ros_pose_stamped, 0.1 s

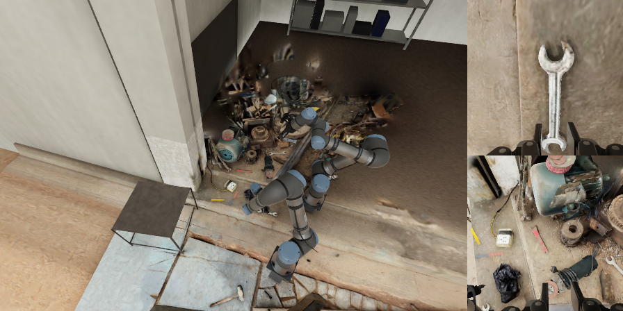R 377 -337 723, 48 1 -88, -2 -100 -2, 26. L 263 -56 186, -39 -11 -91, 31 -95 -2, 29. Camera 35 817 1882, 34 -55 -76, -85 -53 0
right_pose: {position: {x: 0.3768, y: -0.3365, z: 0.7232}, orientation: {x: -0.969, y: 0.010, z: -0.248, w: 0.007}}
right_gripper: {position: 0.0258}
left_pose: {position: {x: 0.2626, y: -0.0563, z: 0.1863}, orientation: {x: 0.966, y: 0.153, z: -0.207, w: 0.022}}
left_gripper: {position: 0.0287}

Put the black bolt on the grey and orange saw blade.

right_gripper: {position: 0.0260}
left_pose: {position: {x: 0.2623, y: -0.0560, z: 0.1875}, orientation: {x: 0.965, y: 0.154, z: -0.209, w: 0.021}}
left_gripper: {position: 0.0292}
